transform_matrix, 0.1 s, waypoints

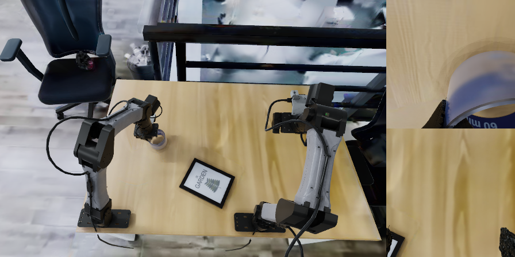R 282 -362 312, 47 -2 -88, -1 -100 1, 94. L 351 173 42, -2 0 -100, 0 -100 0, 6. Camera -136 -26 969, 51 -1 -86, 2 -100 2
right matrix: 0.880 -0.010 0.475 0.282 -0.003 -1.000 -0.015 -0.362 0.475 0.012 -0.880 0.312; gripper: 0.094
left matrix: 1.000 0.004 -0.020 0.351 0.004 -1.000 0.002 0.173 -0.020 -0.002 -1.000 0.042; gripper: 0.006

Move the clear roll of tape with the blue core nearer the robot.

left matrix: 1.000 0.006 -0.015 0.339 0.006 -1.000 -0.005 0.176 -0.015 0.005 -1.000 0.071; gripper: 0.000
